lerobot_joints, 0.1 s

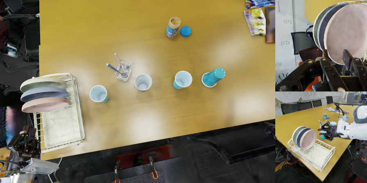R joints -10 -3 54 -138 -111 139 45, 504 348 283, 93 3 -37, -37 -3 -93, 32. Camera 433 -97 864, 22 -3 -98, -22 -98 -2
{"j1.pos": -9.7, "j2.pos": -2.8, "j3.pos": 53.9, "j4.pos": -138.2, "j5.pos": -111.2, "j6.pos": 139.5, "j7.pos": 44.7, "grip.pos": 36}

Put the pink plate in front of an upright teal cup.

{"j1.pos": -9.8, "j2.pos": 3.1, "j3.pos": 53.9, "j4.pos": -134.9, "j5.pos": -114.5, "j6.pos": 136.2, "j7.pos": 44.7, "grip.pos": 37}
